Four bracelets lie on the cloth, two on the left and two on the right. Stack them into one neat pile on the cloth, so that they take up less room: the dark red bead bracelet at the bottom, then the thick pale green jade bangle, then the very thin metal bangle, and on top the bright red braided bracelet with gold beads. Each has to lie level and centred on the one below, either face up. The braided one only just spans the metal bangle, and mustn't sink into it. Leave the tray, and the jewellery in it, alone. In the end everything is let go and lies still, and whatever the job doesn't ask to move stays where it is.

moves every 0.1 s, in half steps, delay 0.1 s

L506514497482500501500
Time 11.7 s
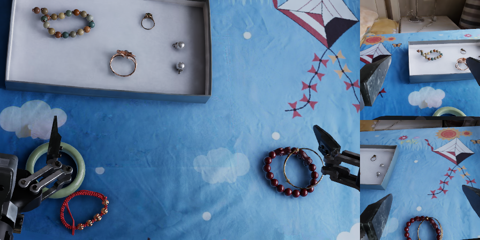C566 R593675326481558579597498524089e673635203 L490675321509525596600499491088e475652159

L511528494466500504500
L522524496454502506500
L528534495442502506500e273474658
L531526501442502506500e170402748
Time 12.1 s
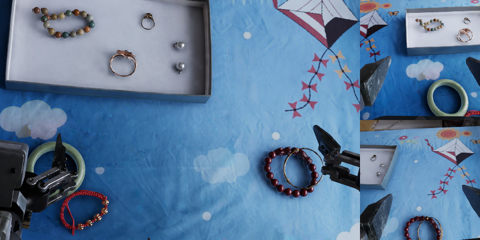C566 R593675326481558579597498524089e673635203 L492683319508551586600498492088e470655168

L525564480421506513500e189360811
L513594459400506521500e259344844
L487614445386504531500e321320862
L461622438375504539500e380306861
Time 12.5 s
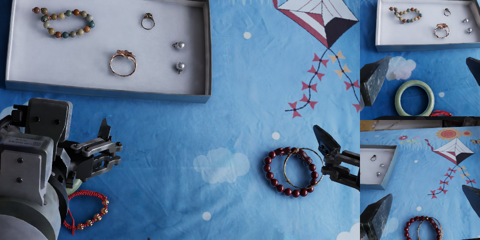C566 R593675326481558579597498524089e673635203 L507684323518568572598487488088e438648201

L439620435368504546500e431290850
L419604442374502547500e470278821
L410580456384500548500e503260796
L401542480418496542500e512302715
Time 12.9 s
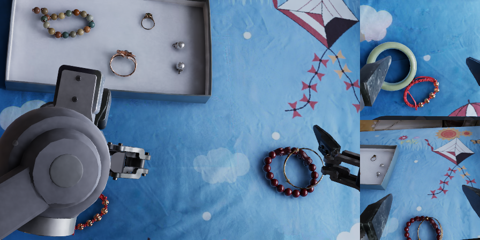C566 R593675326481558579597498524089e673635203 L515701314517594528598486486088e429632240

L402510506453492536500e512356630
L428492528488494522500e504428550
L481500507
L500502498
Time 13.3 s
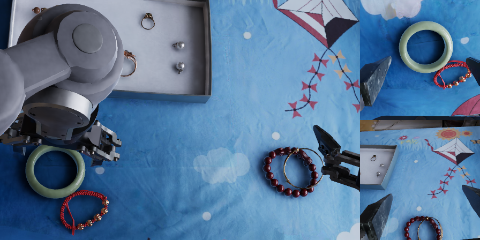C566 R593675326481558579597498524089e673635203 L502704313500600501600500490088e430610263

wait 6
R498500500e500502502
R488502502499500504500e497506509
R475506506498502511500e495514517
R463508510494502515500e490520526
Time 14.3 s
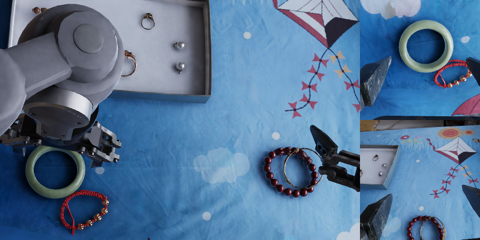C566 R591676326480558579597501524089e672636204 L502704313500600501599500490088e430610264

R451510510493502517500e488526536
R441506512493502519500e485528545
R425510511489500522500e483530556
R415510512488500524500e479532566
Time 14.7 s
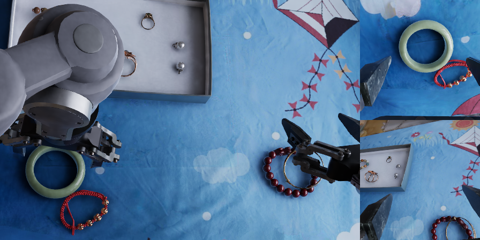C566 R580678327473560575596516522089e670641212 L503704313500600501599500490088e430610264

R406508510486498525500e476530577
R399510503483496521500e474526585
R394510499481496519500e471520596
R389512492479494518500e469514605
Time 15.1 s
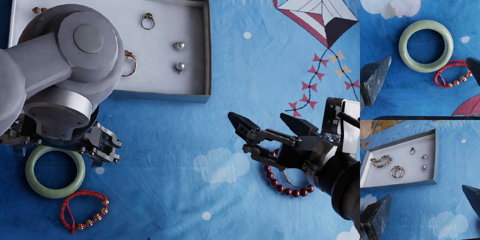C566 R564680328463563569592533520089e666646224 L503704313500600501599500490088e430610264

R394516485478492512500e468502611
R401520478476490504500e467492617
R412522472475488498500e464480622
R428526467476488492500e463466620
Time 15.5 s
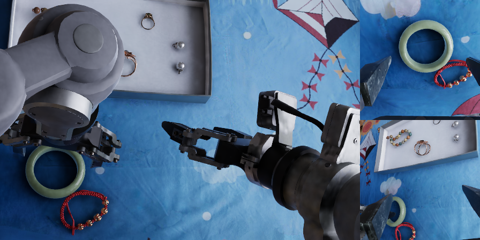C566 R540686322453572552588545516089e659646249 L503704313500600501599500490088e430610264

R452532467477490486500e465452619
R474536468478492477500e464440615
R502538475479494471500e464428609
R525536482482496466500e464418603
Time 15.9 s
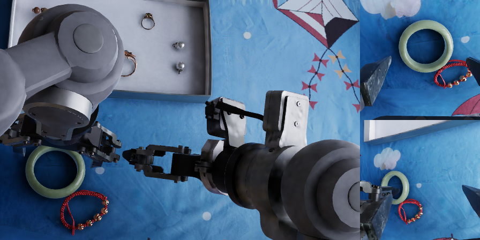C566 R532694313460585533592538513089e652637272 L503704313500600501599500490088e430610264

R554534495485500460500e467408593
R575526502487504458500e467402583
R594516515491508457500e469396572
R608504525494512454500e471394560
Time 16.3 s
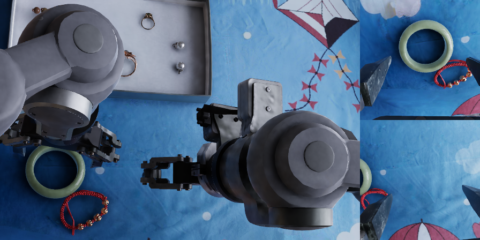C566 R543701309486597520599513508089e645619289 L503704313500600501599500490088e430610264

R615492532496514454500e472396549
R615480534497516458500e476398538
R613470534500518462500e480402528
R607462535502518463500e481410519
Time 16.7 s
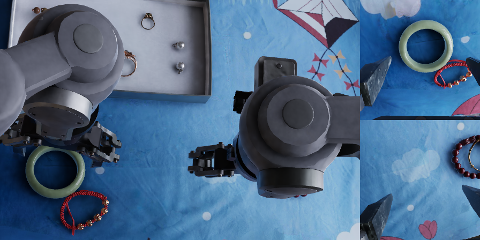C566 R566700313518597515598483497089e640599299 L503704313500600501599500490088e430610264

R596460531503518467500e482422513
R582460527504518473500e487432508
R566464519503514479500e490444504
R547472514502510486500e494460501
